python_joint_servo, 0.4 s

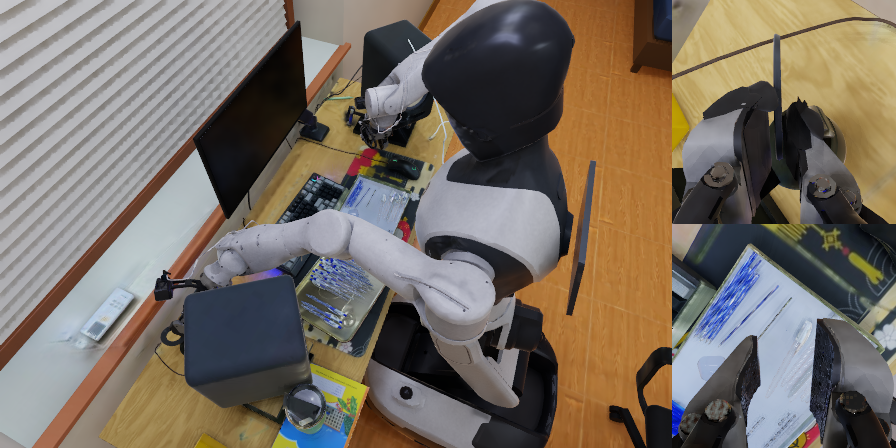R joints 64 -46 -67 -123 135 57 -37, 361 -320 210, 17 -28 -94, -79 -61 4, 25. L joints 1 -109 144 -42 -138 38 -22, 600 443 123, 29 81 -50, 63 -56 -54, 3. Camera 78 581 1132, 24 -50 -83, -91 -42 -1
right.servo_j([1.126, -0.796, -1.166, -2.140, 2.357, 0.992, -0.643])
right.gripper.move(0.025)
left.servo_j([0.016, -1.905, 2.522, -0.730, -2.415, 0.666, -0.376])
left.gripper.move(0.003)

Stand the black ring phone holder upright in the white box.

right.gripper.move(0.026)
left.servo_j([-0.171, -2.051, 2.275, -1.058, -2.297, 0.517, -0.126])
left.gripper.move(0.000)
